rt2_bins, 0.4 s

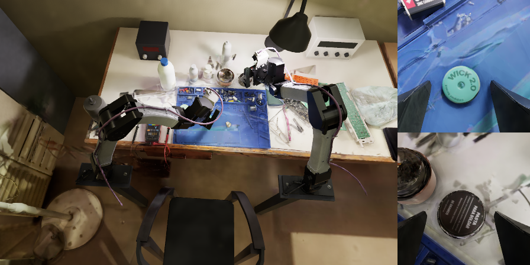R 522 -189 64, 75 51 -42, 56 -83 0, 87. L 298 12 22, 64 -43 -63, -56 -83 -1, 74. Camera -238 25 984, 42 2 -91, 6 -100 1

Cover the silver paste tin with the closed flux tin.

0 128 128 128 129 127 128 0 128 128 128 128 128 127 36
